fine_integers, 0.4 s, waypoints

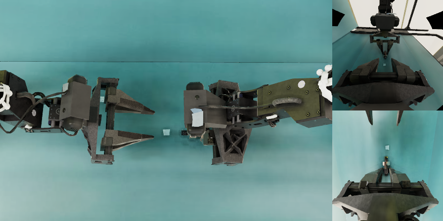R 2 -86 15, 0 41 -91, 100 2 1, 20. L 1 25 81, -1 -98 -21, -100 1 0, 41. Camera -187 -6 799, 29 0 -96, 1 -100 1
167,-8577,1481,-19751,-20078,-4244,2005,66,2506,8099,13530,-13664,10934,4134

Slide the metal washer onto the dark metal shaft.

192,-8367,1583,-19779,-20069,-4272,0,51,2546,8065,13540,-13692,10915,4218
